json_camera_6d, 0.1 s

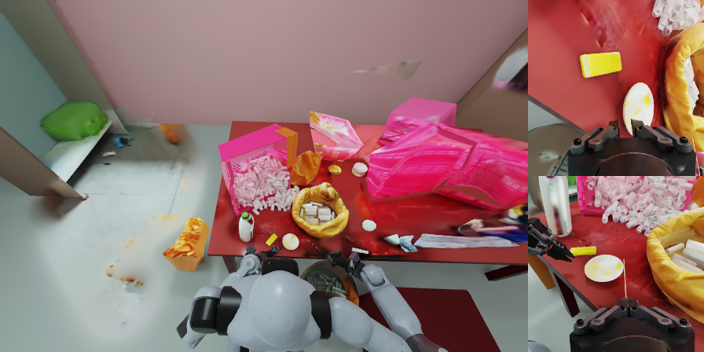R 321 423 1181, -57 -11 81, 73 -53 44, 1. L 100 431 1248, 56 1 83, 53 -77 -35, 17. Camera 1294, 2 -62 -78
{"right": {"position": [0.321, 0.423, 1.181], "rotation": [-0.383, -0.841, -0.382, 0.726, -0.530, 0.438], "gripper": 0.001}, "left": {"position": [0.100, 0.431, 1.248], "rotation": [-0.634, -0.635, 0.441, 0.531, -0.773, -0.349], "gripper": 0.017}}

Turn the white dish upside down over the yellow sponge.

{"right": {"position": [0.321, 0.423, 1.181], "rotation": [-0.383, -0.841, -0.382, 0.726, -0.530, 0.438], "gripper": 0.000}, "left": {"position": [0.101, 0.433, 1.246], "rotation": [-0.649, -0.605, 0.462, 0.505, -0.796, -0.334], "gripper": 0.017}}
